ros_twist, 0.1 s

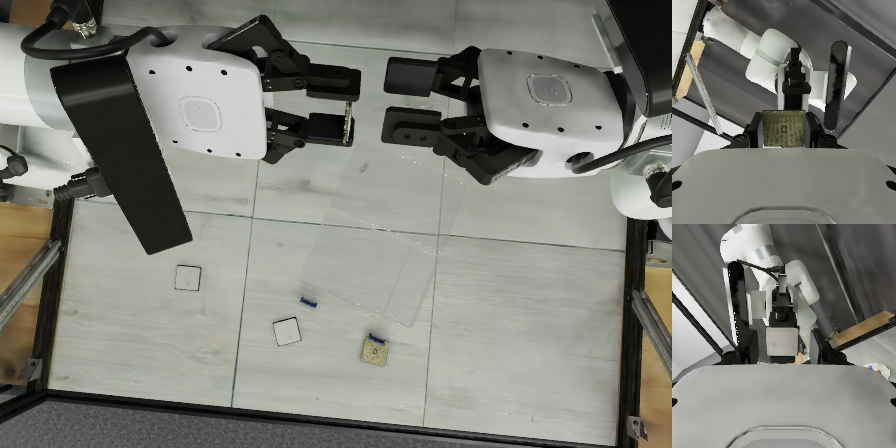R 3 -23 376, 1 100 0, 87 -1 -50, 51. L -5 19 365, 0 -100 -2, 51 -2 86, 40. Camera -123 13 708, 7 1 -100, 10 -100 0

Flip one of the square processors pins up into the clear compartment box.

right_twist: {linear: {x: 0.233, y: -0.074, z: 0.052}, angular: {x: 0.05, y: 0.00, z: -0.50}}
right_gripper: {position: 0.052}
left_twist: {linear: {x: -0.051, y: -0.024, z: -0.200}, angular: {x: 0.82, y: 0.25, z: -0.03}}
left_gripper: {position: 0.029}
